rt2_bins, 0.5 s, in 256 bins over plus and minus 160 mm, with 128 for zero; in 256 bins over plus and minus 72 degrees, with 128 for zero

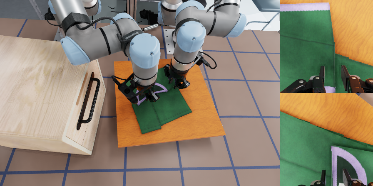R 512 79 150, -9 10 -99, -74 -67 0, 31. L 437 218 134, -9 11 -99, 79 62 0, 31. Camera 809 14 713, -48 6 -87, 2 100 6

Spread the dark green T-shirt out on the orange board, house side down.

0 128 128 126 128 128 128 166 128 128 125 128 128 128 166
